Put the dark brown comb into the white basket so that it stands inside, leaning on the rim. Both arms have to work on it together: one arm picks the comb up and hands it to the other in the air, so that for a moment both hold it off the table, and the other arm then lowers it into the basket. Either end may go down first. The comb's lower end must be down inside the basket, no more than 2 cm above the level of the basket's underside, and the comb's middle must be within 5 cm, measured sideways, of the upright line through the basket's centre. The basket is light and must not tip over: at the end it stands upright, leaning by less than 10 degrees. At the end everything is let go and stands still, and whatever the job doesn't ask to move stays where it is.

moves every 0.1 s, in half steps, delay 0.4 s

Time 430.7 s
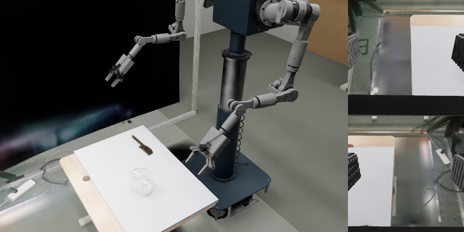C534 R399739693437566460445499584081e511688768 L518743508438569461446499584082e632688578 E500548

B518506500
B518506500
B517506501
B517506500
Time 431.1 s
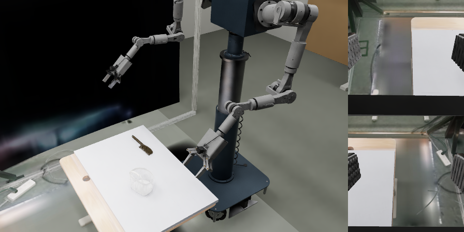C534 R396739689437566460445499584081e508688765 L515743504438569461446499584082e629688574 E500548

B517506500
B517506500
B518505500
B518505500
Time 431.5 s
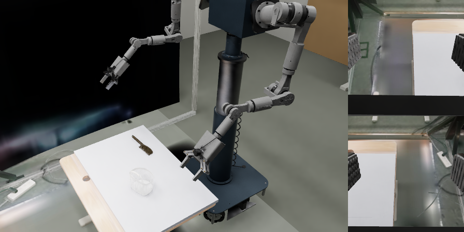C534 R392739685437566459445499584081e504688761 L511743500438569461446499584082e625688570 E500548

B518505500
B517506500
B517506500
B512505500
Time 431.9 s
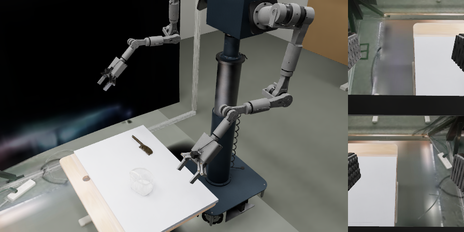C534 R389739682437566459445499584081e502688757 L508743497438569461446499584082e623688567 E500548

B508503500
hold
hold
hold
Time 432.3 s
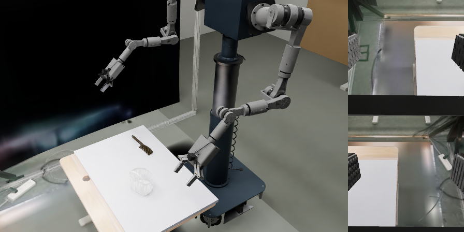C534 R386739678437566459445499584081e499688754 L505743493438569461446499584082e620688564 E500548

hold
R499514502e500514500 L500514500e500514500
R500528500e500528500 L500528500e500528500
R500536500e500536500 L498536499e500536500
R500536500e500536500 L498536499e498536499
R500536500e500536500 L500536500e500536500
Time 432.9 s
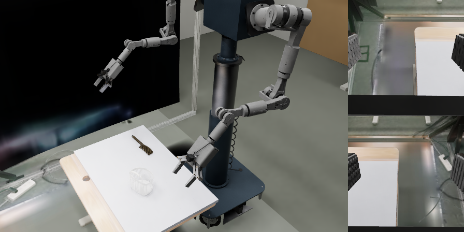C534 R385740677437566459445499584081e498689753 L504743492438568461446499584082e618689562 E500548

R500536500e500536500 L500536500e500536500
R500536500e500536500 L500536500e500536500
R500536500e500536500 L500536500e500536500
R499536502e500536500 L500536500e500536500
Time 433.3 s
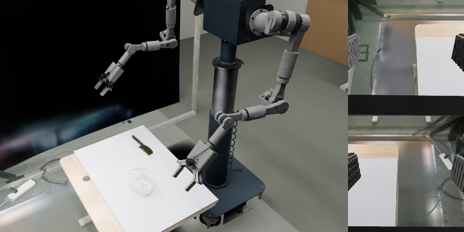C534 R385746677437566459445499584081e498695753 L504750492438568461446499584082e618695562 E500548

R500536500e500536500 L500536500e500536500
R500538500e500538500 L500536500e500538500
R500538500e500538500 L500536500e500538500
R500536500e500536500 L500538500e500536500
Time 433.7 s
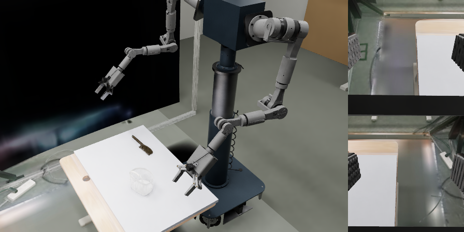C534 R385753677437566460445499584081e498702753 L504757492438568461446499584082e618702562 E500548

R500536500e500536500 L500538500e500536500
R500536500e500536500 L500536500e500536500
R500536500e500536500 L500536500e500536500
R500536500e500536500 L500536500e500536500
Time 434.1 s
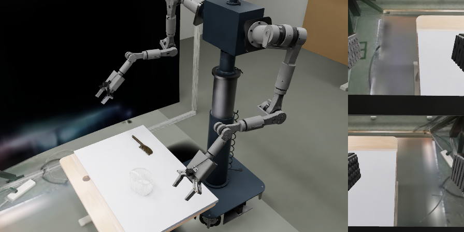C534 R385760677437566460445499584081e497709753 L504764492438569461446499584082e618709562 E500548

R500536500e500536500 L500536500e500536500
R500536500e500536500 L500536500e500536500
R500536500e500536500 L500536500e500536500
R500536500e500536500 L500536500e500536500
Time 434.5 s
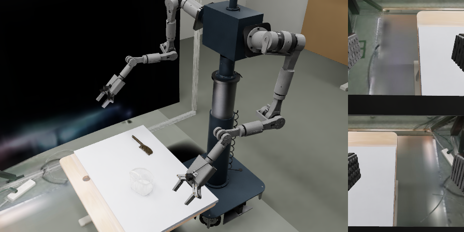C534 R385767677437566460445499584081e497716753 L504771492438568461446499584082e618716562 E500548

R500536500e500538500 L500536500e500538500
R500524500e500526500 L500524500e500526500
R500514500e500512500 L499514502e500512500
R500506500e500506500 L500506500e501506498
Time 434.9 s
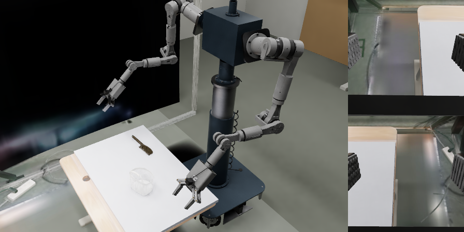C534 R385774677437566460445499584081e497723753 L504778492438568461446499584082e618723562 E500548

R502506501e500508500 L500506500e501508498
R500506500e499510502 L500506500e500510500
R500506500e499512502 L498506499e500512500
R500506500e500510500 L498508499e500510500
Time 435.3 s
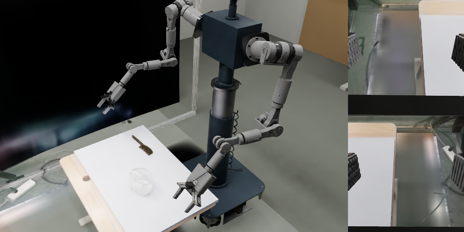C534 R385778677437566460445499584081e497727753 L504782493439569461446499584082e618727562 E500548

R500506500e500508500 L499506502e500508500
R499506502e500510500 L499506502e500510500
R499506502e499512502 L500506500e501512498
R500506500e499508502 L501506498e501508498
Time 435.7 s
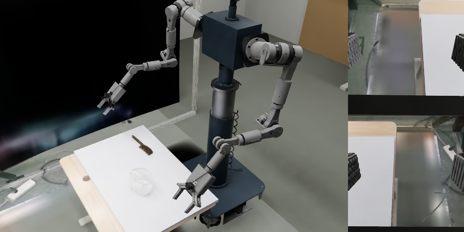C534 R385779677437566460445499584081e498728753 L504783493439569461446499584082e618728562 E500548

R502506501e500506500 L500506500e500506500
R500506500e500508500 L500506500e500508500
R500506500e500510500 L500506500e500510500
R500506500e500512500 L500506500e501512498
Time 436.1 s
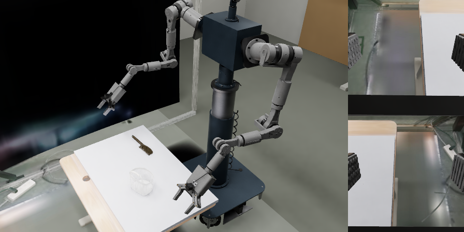C534 R385780677437566460445499584081e498729753 L504785493439569461446499584082e618729562 E500548

R500508500e500510500 L500508500e500510500
R500504500e500506500 L502504501e500506500
Re499506502 Le500506500
Re499506502 Le500506500
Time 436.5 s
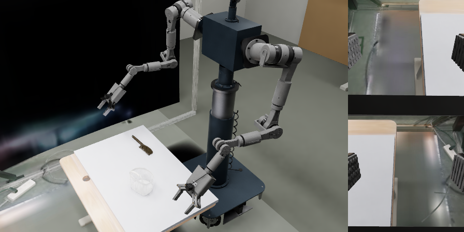C534 R385781677437566460445499584081e498730753 L504786492439569461446499584082e618729562 E500548

Re500506500 Le499506497
Re500506500 Le499506497
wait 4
R509504496503494499500
R519506493503486499500
R536508487506474499500
R549514486510464499500
R562518480514454500500
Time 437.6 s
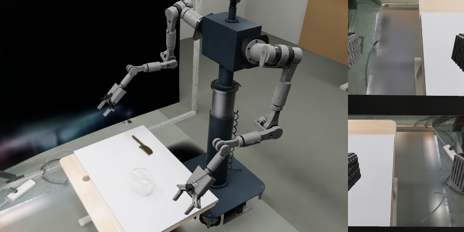C534 R385782677437566459445499583081e497730754 L504786493439569461446499584082e618730562 E500548

R570518478515448498500
R573518477515446498500
R572518479515446498500
R571516476515446498500
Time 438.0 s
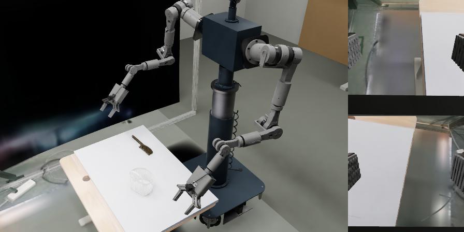C534 R394783673448569450428495569081e491727763 L504786492439569461446499584082e618730562 E500548

R570516475514446500500
R571516473513448498500
R572516474514448497500
R571514473515446498500
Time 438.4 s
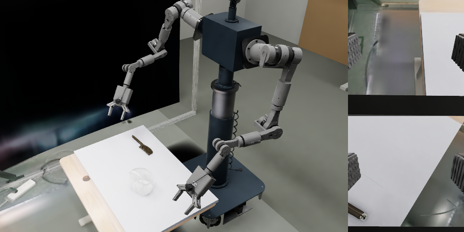C534 R410787667472576442406491534081e478720774 L504786493439569461446499584082e618730562 E500548

R571514473514446500500
R570514470513446498500
R572514472514448497500
R562512472513454498500
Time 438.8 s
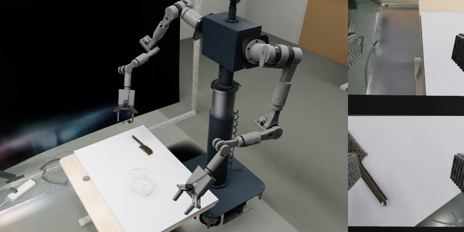C534 R427791662497583444401492493081e465714771 L504786493439569461446499584082e618730562 E500548

R556510474510458499500
R540506480507470497500
R525504487504482498500
R511502493502492501500
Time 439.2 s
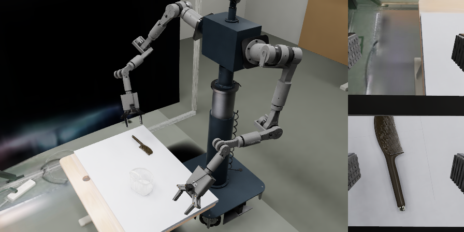C534 R443795656520589458413497451081e455711759 L504786493439569461446499584082e618730562 E500548

R501502498
hold
hold
hold
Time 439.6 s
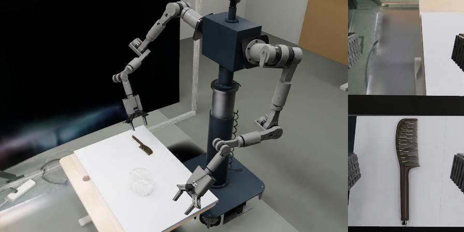C534 R449796654526590465421499438081e452710750 L504786492439569461446499584082e618730562 E500548

R499510502505500503461
R497518505510500506461
R493534507519500514470
R489550514527498521490
R491562515531496526507
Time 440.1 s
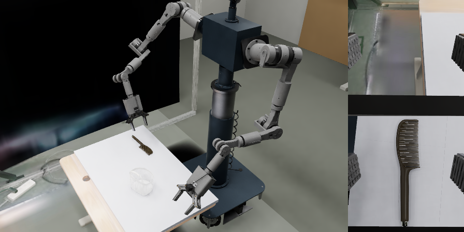C534 R449797654526590466422499438077e452710749 L504786492439569461446499584082e618730562 E500548

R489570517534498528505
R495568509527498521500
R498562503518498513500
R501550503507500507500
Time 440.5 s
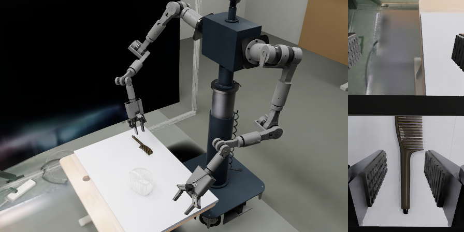C534 R447806657514597482422500438039e453710742 L504786493439569461446499584082e618730562 E500548

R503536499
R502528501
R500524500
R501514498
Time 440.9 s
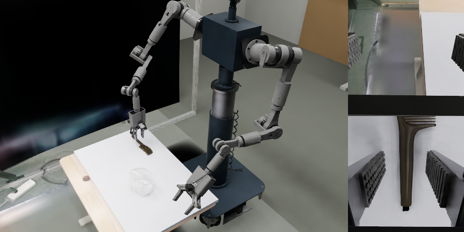C534 R445819660500600499422500437040e457712729 L504786493439569461446499584082e618730562 E500548

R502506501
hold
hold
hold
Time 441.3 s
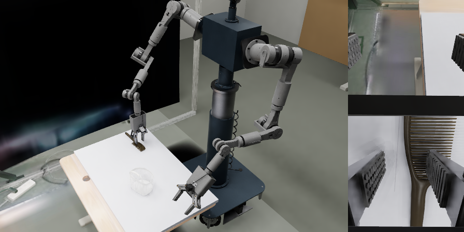C534 R446824659500600499422499437040e459713726 L504786493439569461446499584082e618730562 E500548

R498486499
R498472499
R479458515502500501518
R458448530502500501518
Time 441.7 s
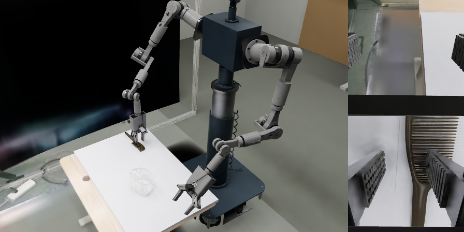C534 R446825659500600499422499437040e459713727 L504786493439569461446499584082e618730562 E500548

R441478539500500500513
R435514544
R460534534
R487540513
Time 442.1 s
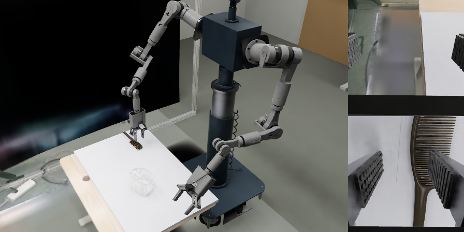C534 R444818661500600500423500437049e457712729 L504786493439569461446499584082e618730562 E500548

R501536503
R502528501
R500516500
R502504501
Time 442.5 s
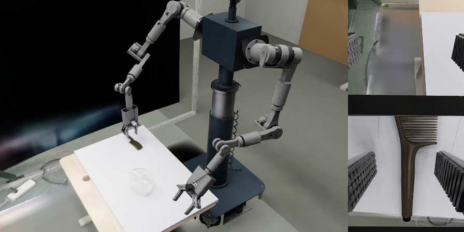C534 R433821668499600499422499437057e453710733 L504786493439569461446499584082e618730562 E500548

R501500498
hold
hold
hold
